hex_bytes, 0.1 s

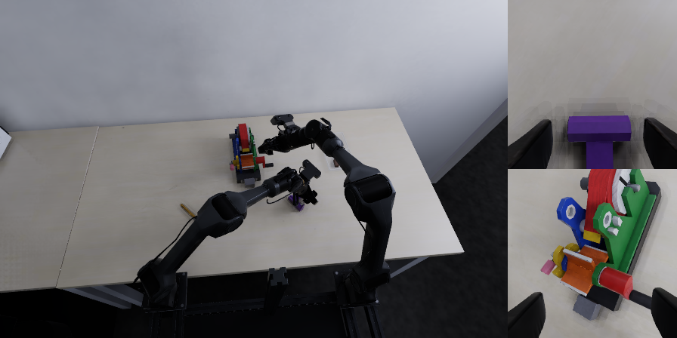R 50 824 618, -61 74 28, 75 42 51, 78. L 189 979 529, 37 88 30, 62 0 -79, 69. Camera 1005, -1 84 54, 100 1 0

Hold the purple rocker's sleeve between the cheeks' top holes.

8008008008008008003947FF7FE81A8008008004BC
